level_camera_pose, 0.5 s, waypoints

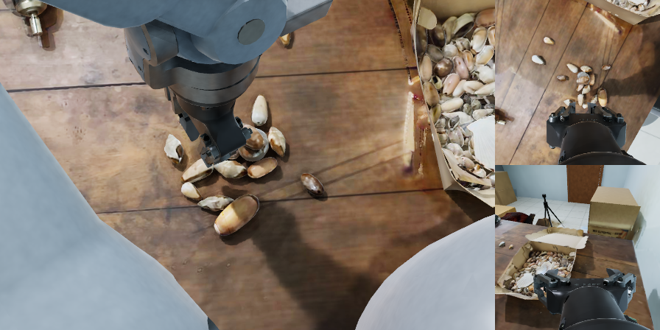R 511 684 335, -27 60 75, 93 -2 36, 103. L 15 782 292, 0 100 0, 52 0 -86, 27. Camera 850, 7 94 33, 100 -7 0
R628671334473560575593498536103 L504696323500600500552500414027

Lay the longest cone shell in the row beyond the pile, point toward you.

L504709323500600500552500414028
